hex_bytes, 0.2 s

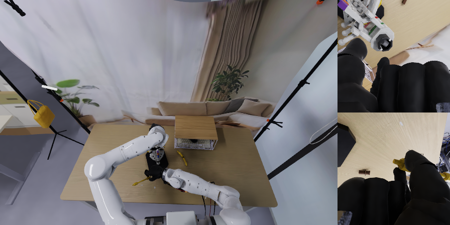R -129 1137 394, -64 66 -40, 54 1 -84, 13, tips 6 -133 204, 13 -148 193, -20 -127 106, -7 -125 94, 13 -116 90. L -69 900 583, 1 99 -11, -21 10 97, 34, tips -20 131 208, -2 171 203, -19 130 105, -5 128 94, 12 123 87. Camera 1270, 1 74 67, 100 -1 0

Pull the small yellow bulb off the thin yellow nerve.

7A08377077FE6DC80EFFF8008008008008008008008008008008008008008008007D17AC8048AB74E893A60800800800800800800800800800800800800800800800
